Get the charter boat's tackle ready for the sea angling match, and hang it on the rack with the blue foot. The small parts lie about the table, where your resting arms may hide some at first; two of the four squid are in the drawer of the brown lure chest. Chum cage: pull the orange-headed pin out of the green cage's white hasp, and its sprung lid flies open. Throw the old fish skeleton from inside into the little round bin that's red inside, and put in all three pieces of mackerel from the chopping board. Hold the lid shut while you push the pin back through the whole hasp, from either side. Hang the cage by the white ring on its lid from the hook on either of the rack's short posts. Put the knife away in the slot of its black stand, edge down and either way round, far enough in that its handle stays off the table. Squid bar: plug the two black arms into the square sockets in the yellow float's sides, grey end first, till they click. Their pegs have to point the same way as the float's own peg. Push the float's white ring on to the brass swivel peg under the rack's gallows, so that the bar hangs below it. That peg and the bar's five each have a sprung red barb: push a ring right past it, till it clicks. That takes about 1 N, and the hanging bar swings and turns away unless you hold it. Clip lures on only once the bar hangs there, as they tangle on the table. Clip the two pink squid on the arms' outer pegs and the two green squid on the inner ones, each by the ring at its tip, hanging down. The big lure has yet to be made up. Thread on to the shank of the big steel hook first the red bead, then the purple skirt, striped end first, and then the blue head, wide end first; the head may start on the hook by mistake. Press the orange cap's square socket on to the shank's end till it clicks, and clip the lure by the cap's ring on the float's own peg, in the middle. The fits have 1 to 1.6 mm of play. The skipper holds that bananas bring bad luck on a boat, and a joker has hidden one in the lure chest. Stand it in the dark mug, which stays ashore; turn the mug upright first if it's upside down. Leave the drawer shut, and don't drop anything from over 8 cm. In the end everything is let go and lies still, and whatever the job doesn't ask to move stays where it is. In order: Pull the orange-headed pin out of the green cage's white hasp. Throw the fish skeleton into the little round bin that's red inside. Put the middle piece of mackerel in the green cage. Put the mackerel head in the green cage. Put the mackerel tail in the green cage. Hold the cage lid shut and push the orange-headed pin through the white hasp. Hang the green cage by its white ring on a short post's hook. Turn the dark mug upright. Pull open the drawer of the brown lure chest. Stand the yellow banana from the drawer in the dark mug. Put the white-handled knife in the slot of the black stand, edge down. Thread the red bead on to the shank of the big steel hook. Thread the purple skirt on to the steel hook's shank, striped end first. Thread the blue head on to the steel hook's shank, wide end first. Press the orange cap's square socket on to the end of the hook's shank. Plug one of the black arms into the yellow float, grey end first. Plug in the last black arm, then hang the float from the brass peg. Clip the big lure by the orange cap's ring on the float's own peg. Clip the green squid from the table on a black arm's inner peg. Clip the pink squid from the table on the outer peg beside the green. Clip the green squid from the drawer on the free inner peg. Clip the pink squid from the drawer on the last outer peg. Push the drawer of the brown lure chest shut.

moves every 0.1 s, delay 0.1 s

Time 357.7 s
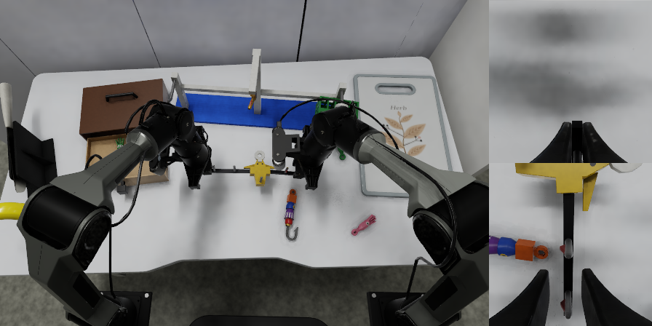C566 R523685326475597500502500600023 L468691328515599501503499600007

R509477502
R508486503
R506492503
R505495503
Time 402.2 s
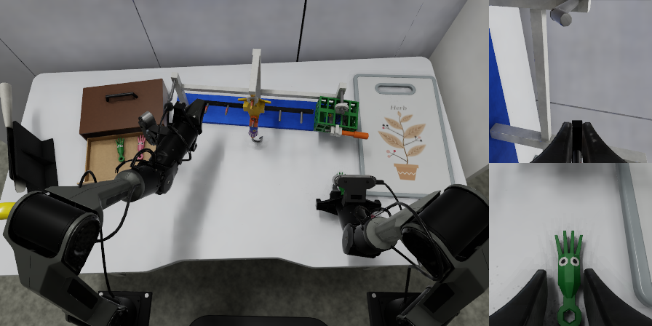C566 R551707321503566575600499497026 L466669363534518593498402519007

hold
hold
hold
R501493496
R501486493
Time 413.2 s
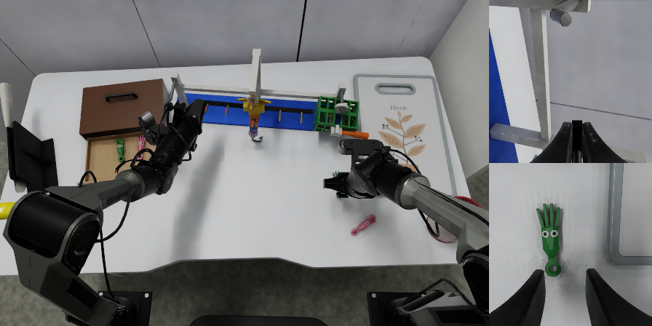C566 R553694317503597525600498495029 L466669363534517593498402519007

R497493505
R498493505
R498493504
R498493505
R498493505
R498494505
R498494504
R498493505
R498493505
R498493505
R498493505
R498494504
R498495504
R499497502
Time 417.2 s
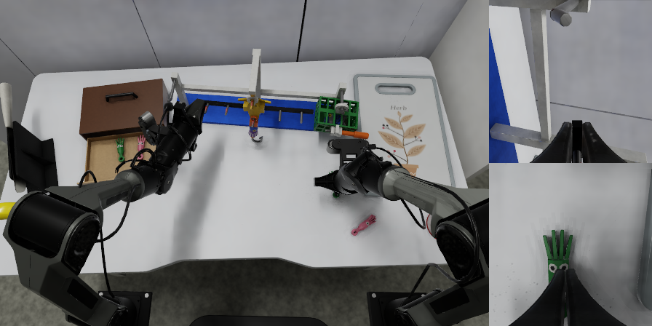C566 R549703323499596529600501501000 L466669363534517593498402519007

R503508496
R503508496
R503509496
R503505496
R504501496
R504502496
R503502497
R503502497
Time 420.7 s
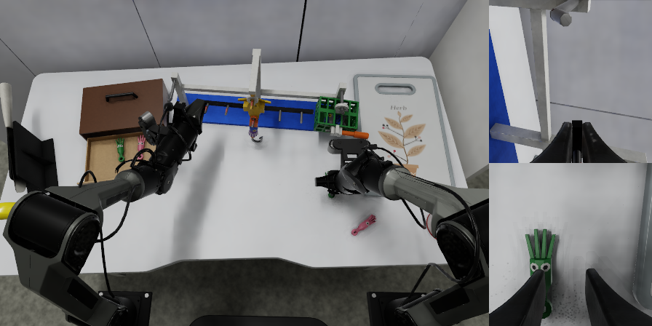C566 R550703323500596529600500500029 L466669363534517593498402519007

R500478491
R500473491
R499473492
R497478494
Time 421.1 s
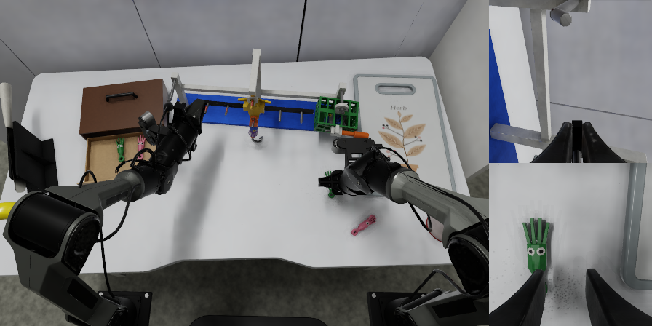C566 R552697320501596527600499499029 L466669363534517593498402519007

R496480496
R495486499
R495490502502498501500
R495493503502498501500
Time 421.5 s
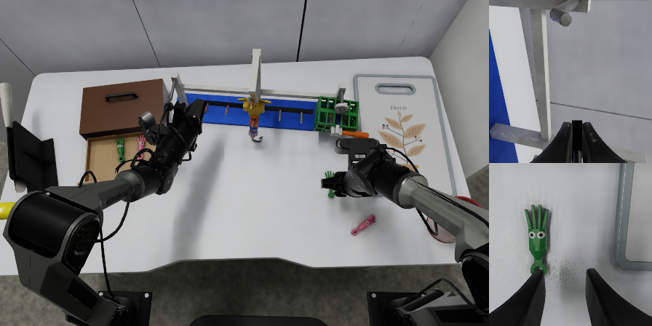C566 R552694318501597526600499499029 L466669363534517593498402519007

R495494504503499501500
R495494504503499501500
R495494504503499502500
R495494504503499502500
R495494504503500502500
R496494504
R496494504
R496494504
R496494504
R496494504503499501500
R496495504503499501500
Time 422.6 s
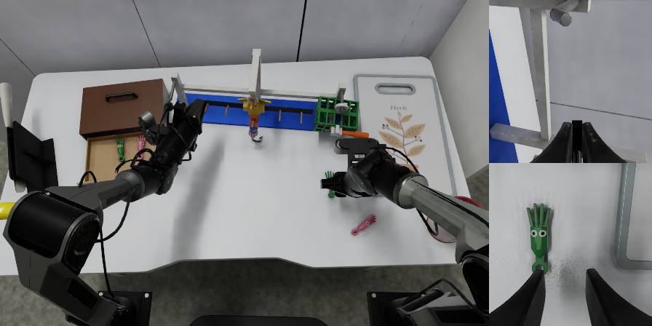C566 R552694318501596526600499500029 L466669363534517593498402519007

R496496504
R497496503
R497496503
R497496503
R497496503
R497496503
R497497503
R498498502
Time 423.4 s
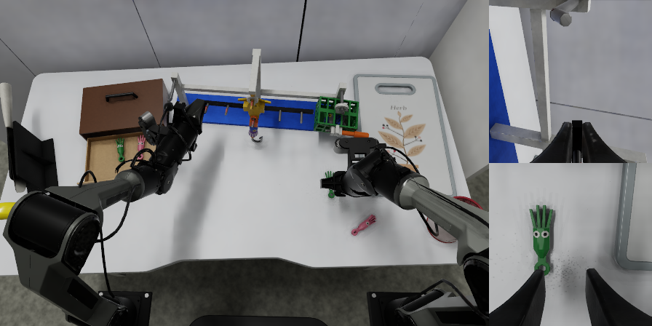C566 R551693318501596527600499500029 L466669363534517593498402519007

R499499502
R499499502
R499499502
R496503503500500500512
R492508505500501500512
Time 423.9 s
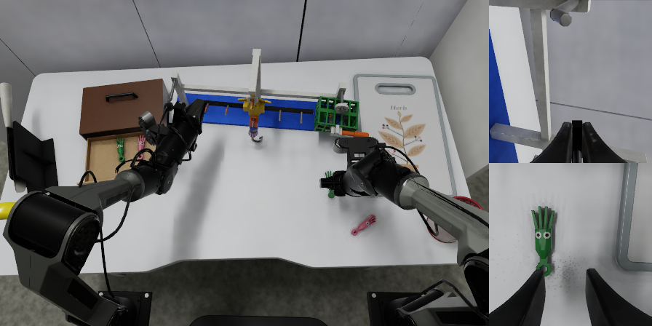C566 R551693318500596528600500501035 L466669363534517593498402519007

R487515507500501500506
R485521509
R487523510
R490523511
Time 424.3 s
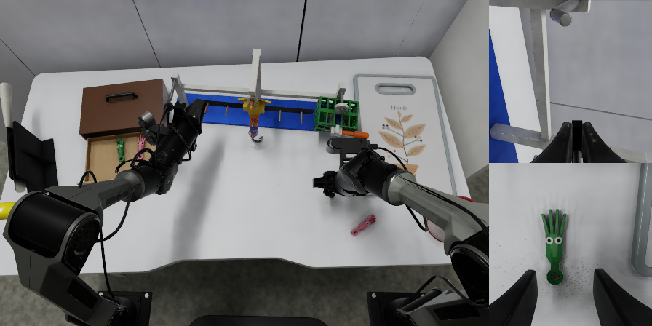C566 R547698320501596526600499499041 L466669363534517593498402519007

R494521510
R496519509
R498516508
R499515507
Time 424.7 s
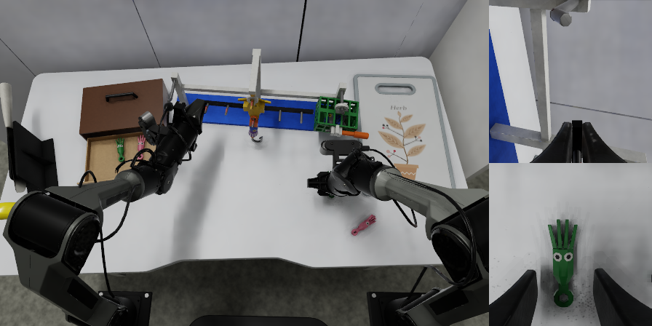C566 R545704322501596527600499499041 L466669363534517593498402519007

R499510505
R499507504
R500504503
R500504502
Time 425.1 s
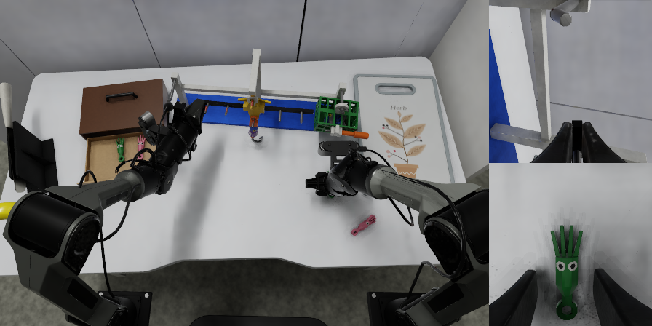C566 R545705322501596527600499500041 L466669363534517593498402519007

R500504502
R500503502
R500504502
R500504502
R500504502
R500503502
R500503502
R500503502
R501502502
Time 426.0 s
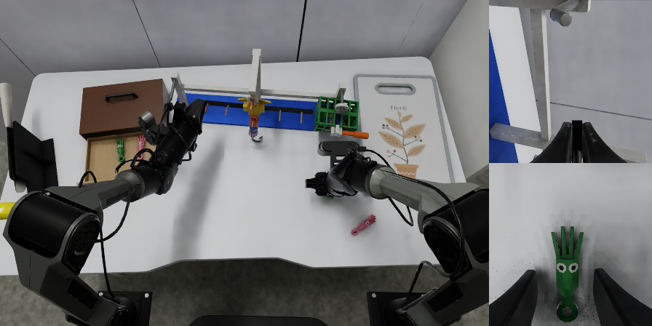C566 R545706323501596527600499500041 L466669363534517593498402519007

R501502502
R501502502
R501502502
R501502502
R501502502
R501502502
R501502501
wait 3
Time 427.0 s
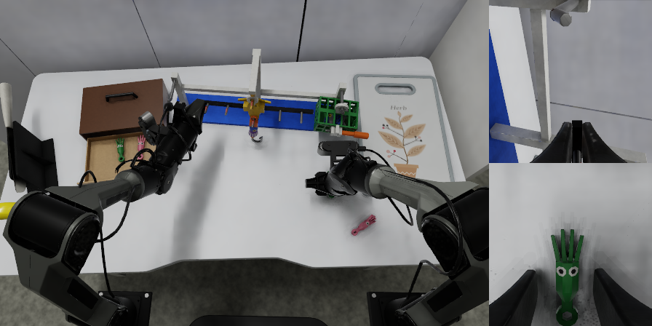C566 R545706323500596528600499500041 L466669363534517593498402519007

hold
R500500500500501500460
R500500499500501500460
R500500499500501500474
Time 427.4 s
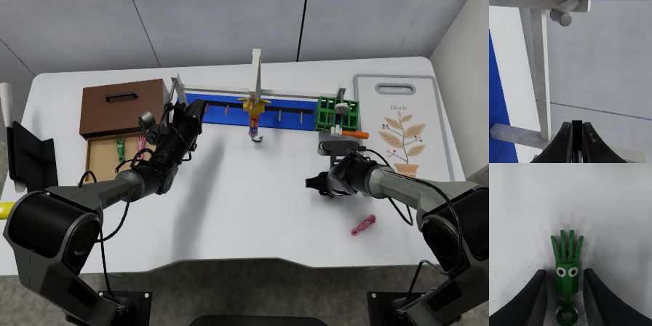C566 R545706323501596528600500500015 L466669363534517593498402519007

R500500499500501499486
R500497499500500499485
R500493499500500500485
R500494499
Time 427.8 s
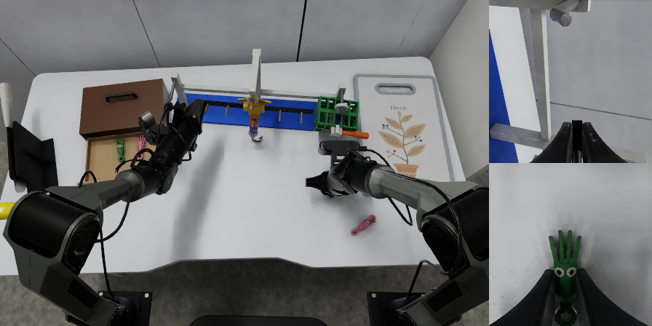C566 R545706323501596528600499499015 L466669363534517593498402519007

R500494499
R499495499
R499495499
R499495499
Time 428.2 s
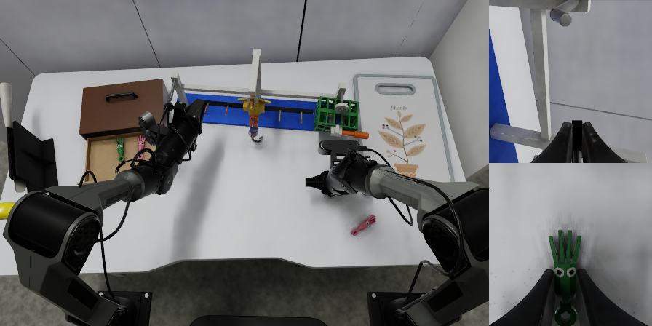C566 R545706324501596529600499499015 L466669363534517593498402519007

R499495499
R499495499
R500495499
R500497499
R500498499
hold
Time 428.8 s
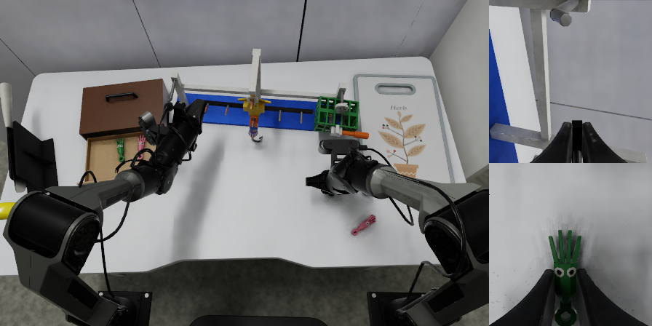C566 R545705324501596529600500499015 L466669363534517593498402519007

hold
hold
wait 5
R500491500 L500498503496504503494
R500483500 L500496506492508506494
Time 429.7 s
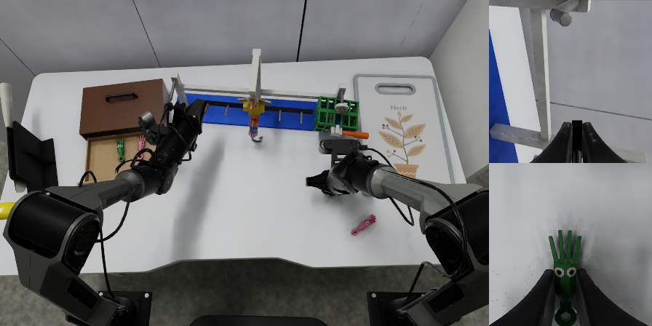C566 R545704323501596528600500499015 L466669364534518592498402520007

R496470501502491494490 L500495507491509506494
R492462501504483488490 L500496506492508506494
R486456503507471479490 L501498504495504504494
R483454506509462473490 L500499502498502502494
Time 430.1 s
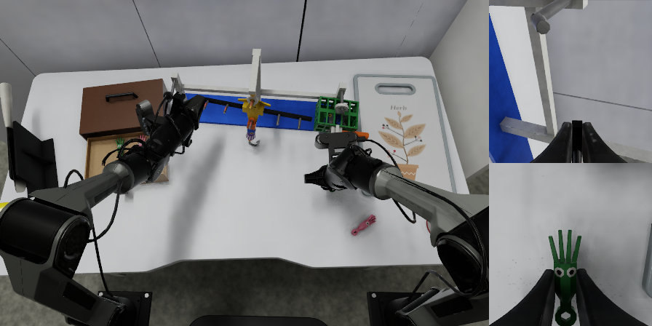C566 R542692324505595532599490514015 L467668365541528587507404528007

R482453507511457470490
R482453508511456468490
R482452508512456468490
R481451509512456468490
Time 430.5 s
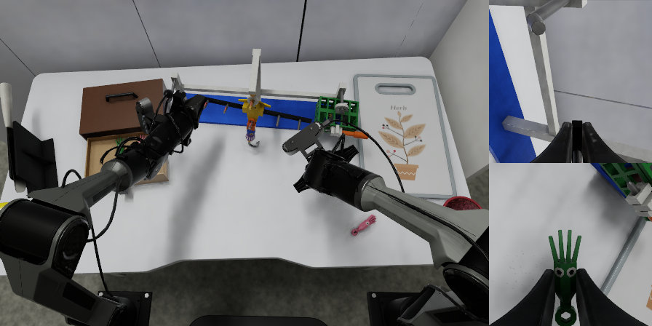C566 R535677326515586548572457555015 L467668365542529586507404528007

R481455510511456467490
R480458510511456466490
R480470510509458463490
R479478510508459461490
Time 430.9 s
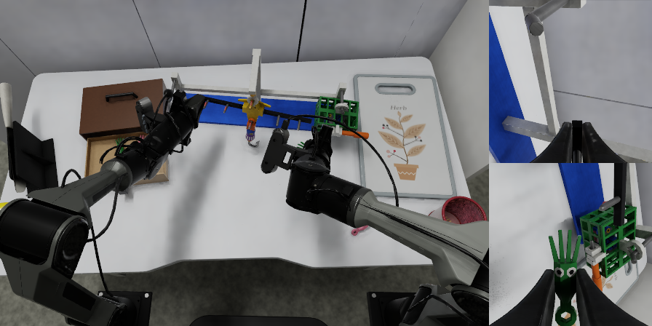C566 R529665328515576563525436572015 L467668366542529586508404528007

R477492510506461457490
R476504510504463453490
R475511510504464451490
R475514510504464450490
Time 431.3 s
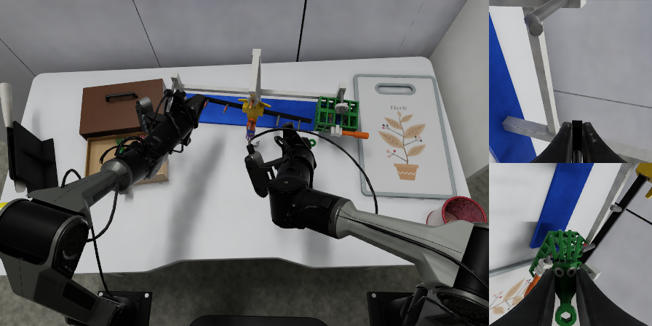C566 R520663331517564575453439564015 L467668366542529586508404528007

R474514510505464450490
R475516509505464450490
R478516509504467453490
R480515509504470456490
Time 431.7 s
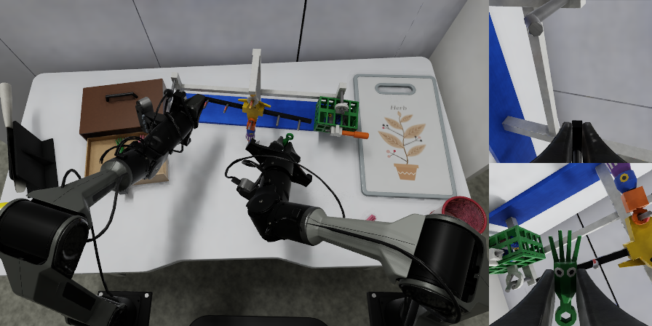C566 R513667334516553583413469537015 L467668366542529586508404528007

R487513513502479470490
R493511516501487483490
R496509511500493493490
R499507507500497496490
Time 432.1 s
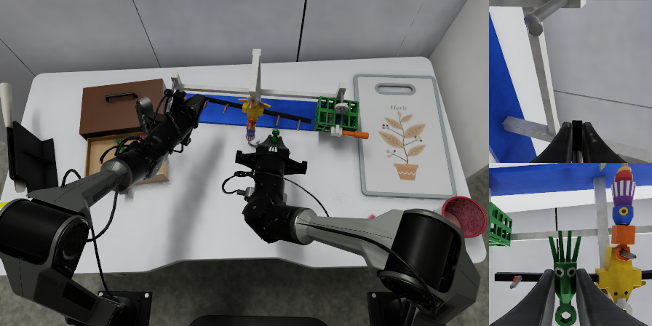C566 R509670338513547588401497516015 L467668366542529586508404528007

R498506503500498497490
R498506502
R498505502
R498504502
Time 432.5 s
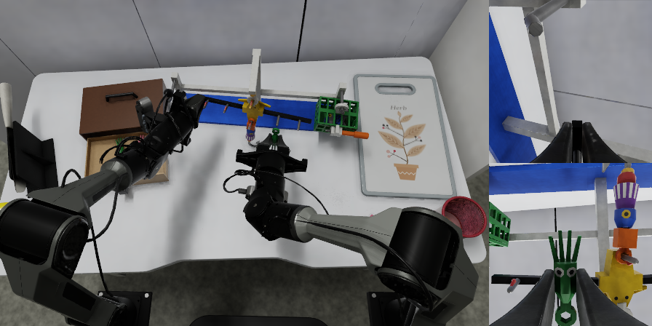C566 R509670338513547588401498516015 L467668366542529586508404528007

R498504502
R498503502
R499503502
R499502502
R499503502
R499503501
R499503501
R499503501
R499503501
R499503501
R499503501
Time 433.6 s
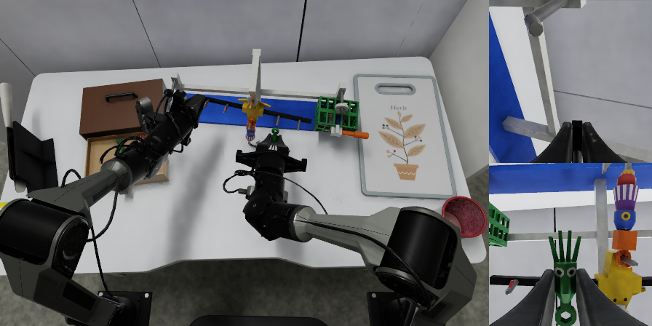C566 R509671338513546588401499515015 L467668366542529586508404528007

R499502501
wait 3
R501503502
R503506505
R503506507
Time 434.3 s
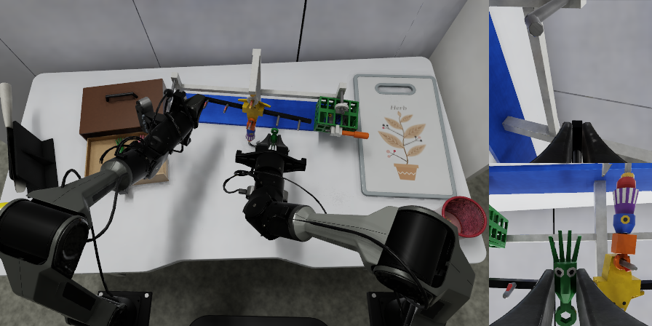C566 R509671339513546588401500514015 L467668366542529586508404528007

R503505507
R502503504
R501501502
hold
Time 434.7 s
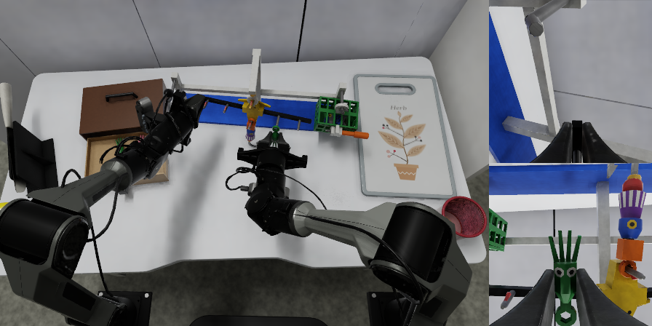C566 R510673341513546588401500514015 L467668366542529586508404528007

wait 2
R501501501
R501501502
R502501504
R502501505
R501501506
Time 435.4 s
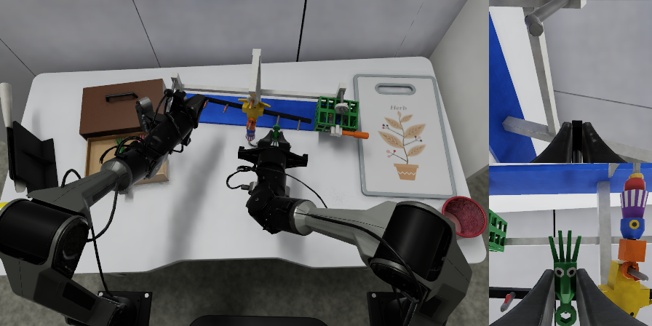C566 R510673342513546588401500514015 L467668366542529586508404528007

R501501507
R501501508
R502501509
R501501507
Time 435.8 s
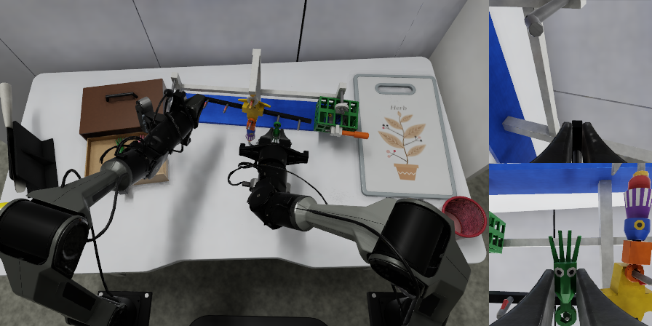C566 R511673345512546588401500514015 L467668366542529586508404528007

R501501507
R502501508
R502501508
R502501509
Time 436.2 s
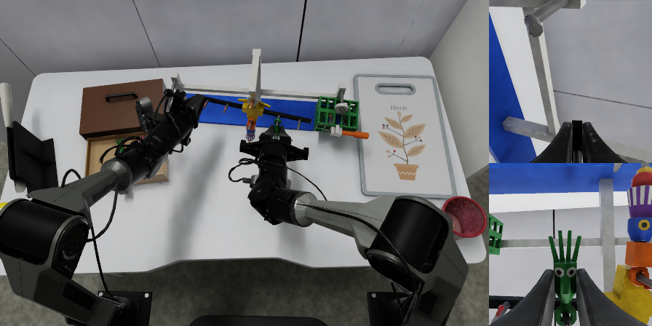C566 R511674347512546588401500514015 L467668366542529586508404528007

R502501509
R502501508
R502501508
R502501508
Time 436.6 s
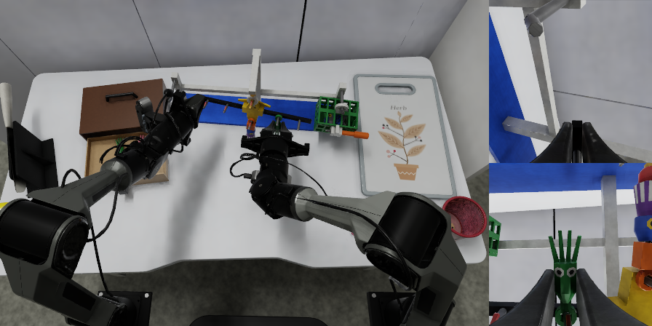C566 R512674349512546588401499514015 L467668366542529586508404528007

R502501508
R500500500
R500500500
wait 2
R499500499500500500514
R498500498500500500511
R498500499500500500508
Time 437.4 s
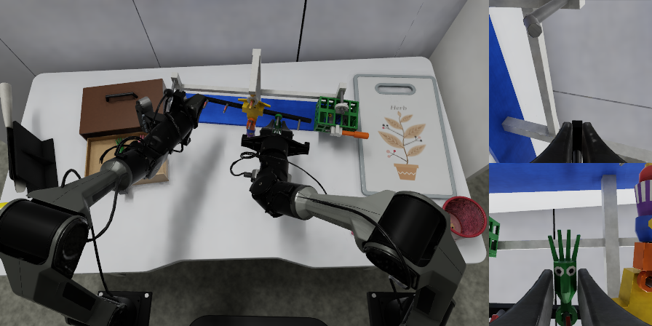C566 R512674349512547588401499514025 L467668366542529586508404528007

hold
R498499492
R496499485
R498500475499501501500
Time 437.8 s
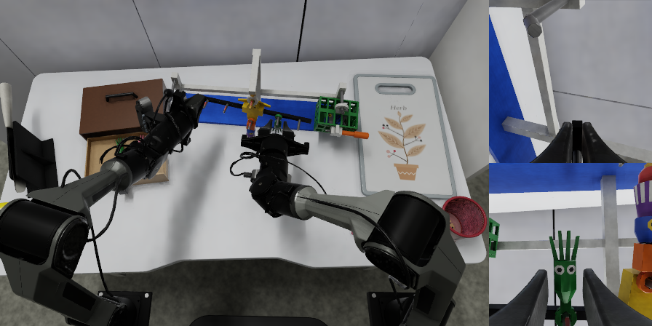C566 R511675349512547588401499513025 L467668366542529586508404528007

R502500466498503501500
R518504460493509505514
R532509457488515508514
R546515454483520511507
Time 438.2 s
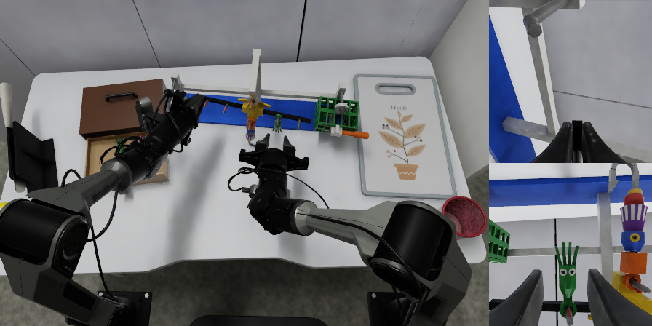C566 R513676337514553584402497519038 L467668366542529586508404528007

R553519452480523512500
R555521450479524513500
R554522449478524513500
R554523449477524513500
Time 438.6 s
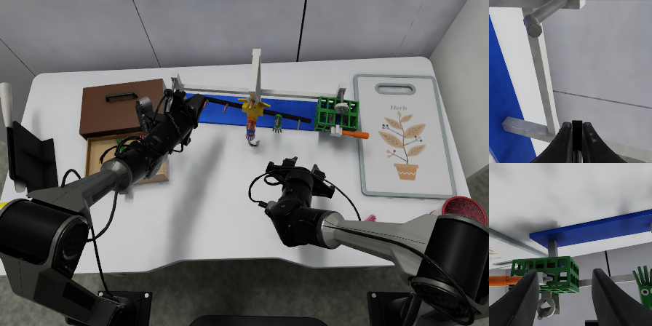C566 R530681323525572565411491545039 L467668366541529586508404528007

R553524449477523513500
R552524449477523514500
R551524449477522514500
R543521455480519512500
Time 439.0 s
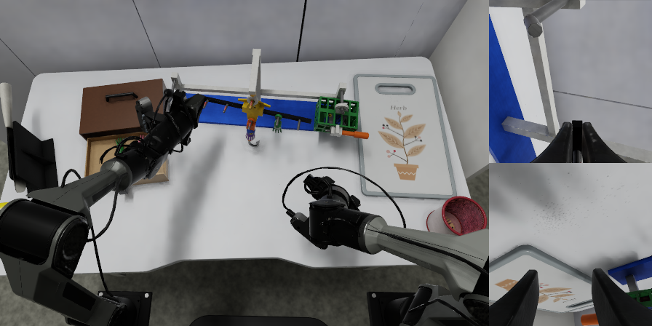C566 R549688308528588537428493569039 L467668366541529586508404528007

R535517461483516511500
R523512471488511509500
R516509478491508507500
R507506486495504505500
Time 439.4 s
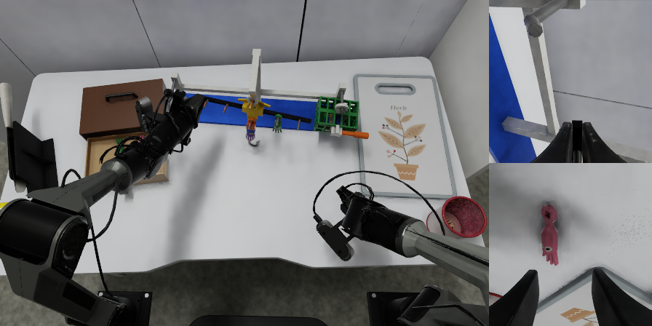C566 R560692298524595519441499580039 L467668366541529586508404528007

R502504491497502503500
R499502495
R499501496
R499501496
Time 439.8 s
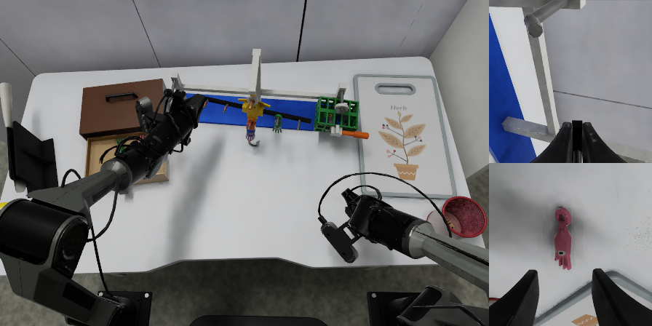C566 R561693297524596517442500581039 L467668366541529586508404528007

R499501496
R499501496
R499501496
R499501496
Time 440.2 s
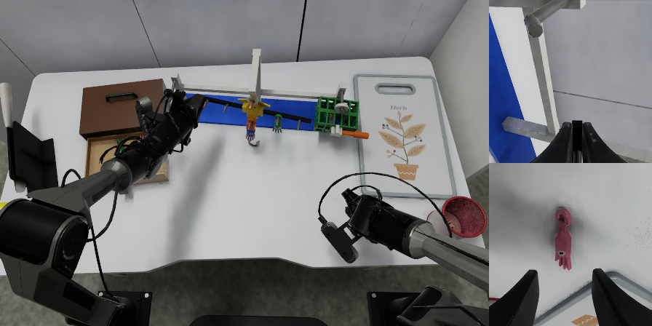C566 R561693297523596517442500581039 L467668366541529586508404528007

R499501498
hold
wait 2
R501506500
R502510501
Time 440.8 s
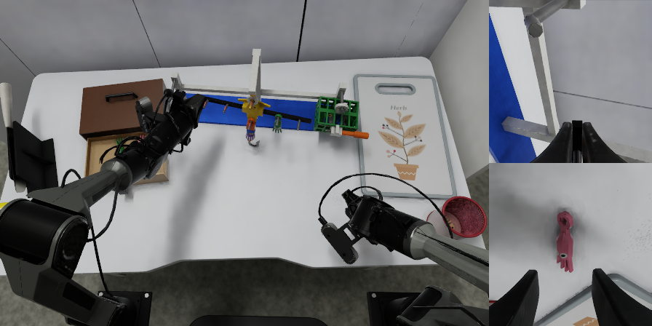C566 R560693296522596517442499581039 L467668366541529586508404528007

R503517502500501499500
R505522503
R506523504500502498500
R505522504
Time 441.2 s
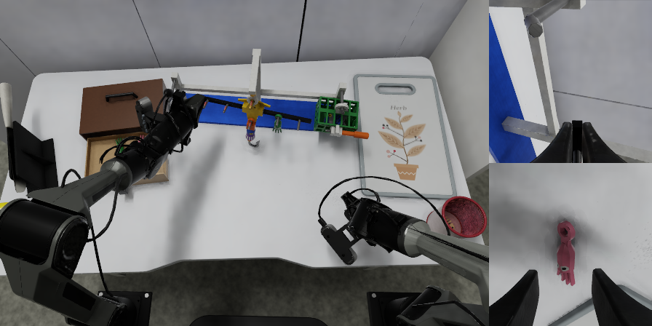C566 R561699297522596516443500582039 L467668366541529586508404528007

R504519504
R504516503
R504513503
R504512502
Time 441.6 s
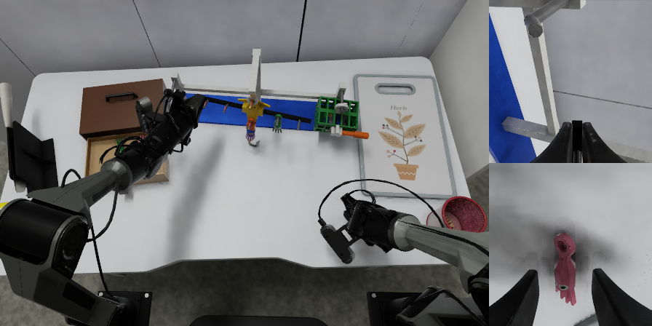C566 R562704298523596516444500583039 L467668366541529586508404528007

R504508501
R503505500
R502503500
R502502500
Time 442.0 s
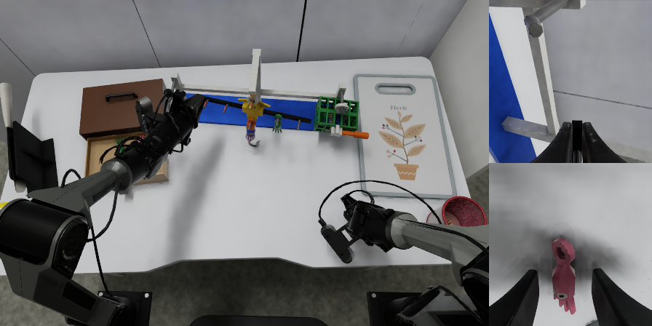C566 R562706298522596516443499582039 L467668366541529586508404528007

R502502500499500499461
R502502500499500499461
R502502500499500499477
R502502500499500499486
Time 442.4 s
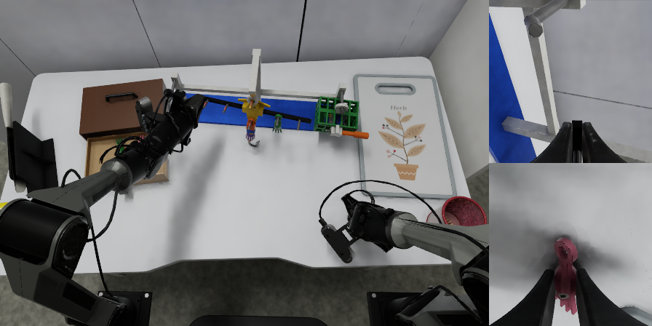C566 R563706298522596516444499583015 L467668366541529586508404528007

R501502500499500499486
R501502499499500499486
R501502499
R501502499
R501498500
R501495500
R500495500
R501496501
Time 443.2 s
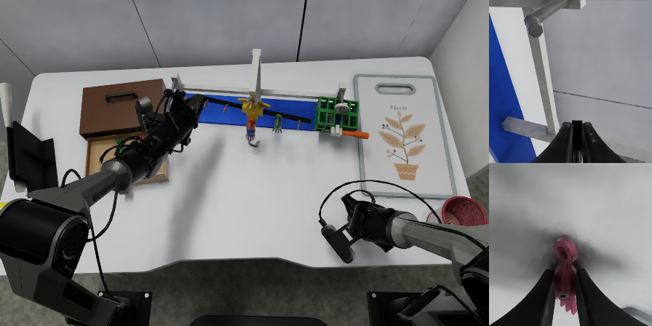C566 R563706298522596515443500582015 L467668366541529586508404528007

R501496502
R501496502
R501496502
R501497502
R501497502
R501497502
R501497502
R501497502
R501497502
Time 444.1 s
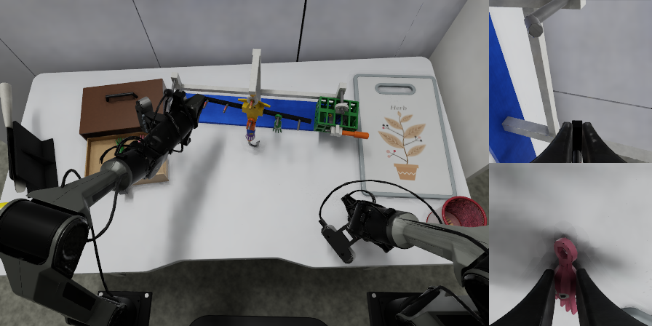C566 R563705298522596515443500582014 L467668366541529586508404528007

R501498501
hold
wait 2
R500490500
R500482500
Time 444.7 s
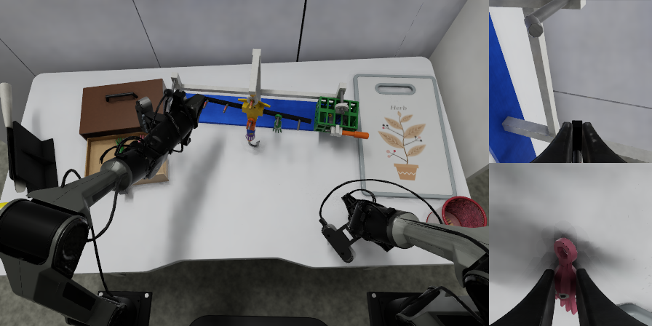C566 R563704298523596515444500583014 L467668366541529586508404528007

R494473503502506506490
R489468507504512511490
R481467512506522520490
R476468516508529526490
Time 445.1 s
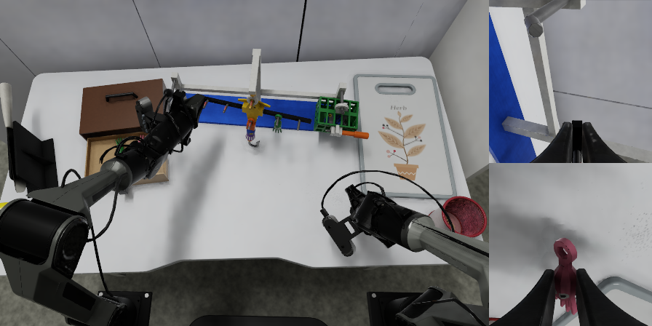C566 R560694301514597518455490589015 L467668366541529586508404528007

R473469518509533529490
R471468519510535530490
R470467521511537531490
R469466524512537532490
